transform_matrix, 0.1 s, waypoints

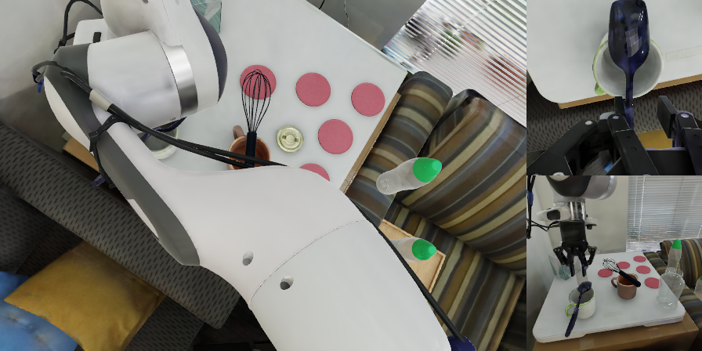R 683 322 189, -12 11 -99, -72 -69 1, 36. Camera 456 216 852, 17 -15 -97, -2 -99 14
matrix: 0.683 -0.721 -0.116 0.683 -0.713 -0.693 0.110 0.322 -0.159 0.008 -0.987 0.189; gripper: 0.036

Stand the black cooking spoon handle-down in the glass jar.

matrix: 0.680 -0.724 -0.116 0.684 -0.715 -0.690 0.110 0.324 -0.160 0.009 -0.987 0.187
